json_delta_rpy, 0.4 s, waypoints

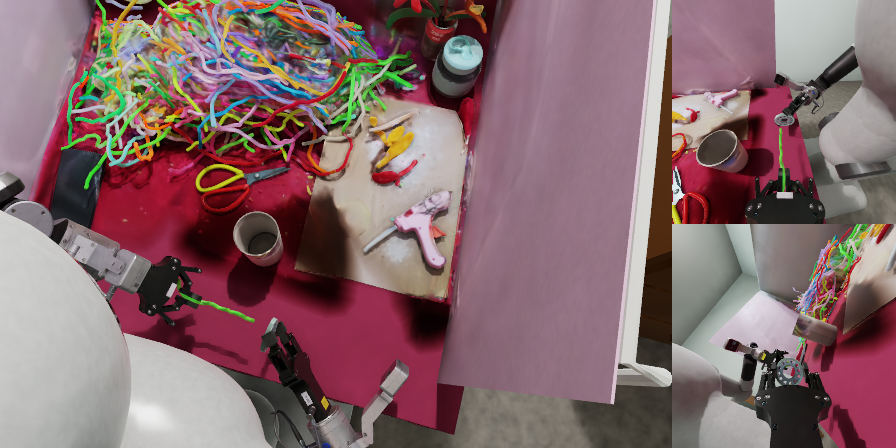R 156 -76 92, 66 72 21, 35 -4 -94, 49. L 172 64 102, -9 -74 -67, -99 11 0, 4. Camera 135 -174 934, 25 7 -97, 29 -96 0

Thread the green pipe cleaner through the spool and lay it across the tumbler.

{"right": {"position": {"x": 1.0, "y": -0.7, "z": 0.6}, "rotation": {"roll": 0.0, "pitch": -0.2, "yaw": -0.1}, "grip": 0.10}, "left": {"position": {"x": -8.9, "y": -14.3, "z": -4.6}, "rotation": {"roll": -0.2, "pitch": -0.1, "yaw": 0.0}, "grip": 0.00}}
